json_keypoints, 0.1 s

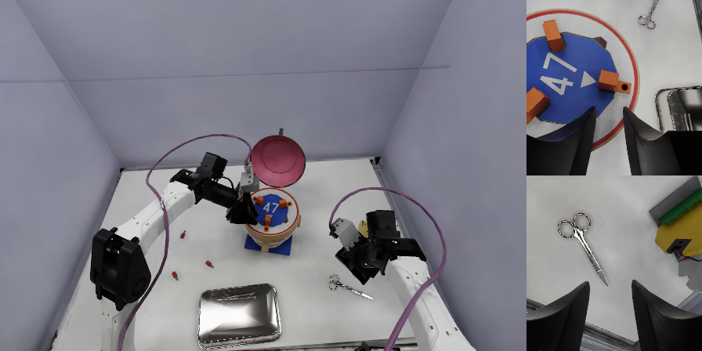R 238 -323 121, 36 15 -92, 65 -75 14, 45. L 382 -28 183, -13 -87 -47, -98 5 19, 30. Camera -46 -53 878, 65 -1 -76, -4 -100 -2
{"right": {"points": [194.4, -339.9, 231.3, 217.1, -298.3, 116.5, 258.9, -346.8, 125.3]}, "left": {"points": [398.2, 76.9, 239.2, 357.6, -26.8, 187.9, 406.7, -29.1, 178.1]}}

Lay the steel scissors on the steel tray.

{"right": {"points": [201.6, -332.4, 190.7, 185.9, -300.0, 71.7, 242.7, -331.3, 73.4]}, "left": {"points": [374.8, 128.1, 272.9, 358.4, 25.7, 207.5, 401.1, 43.5, 188.1]}}
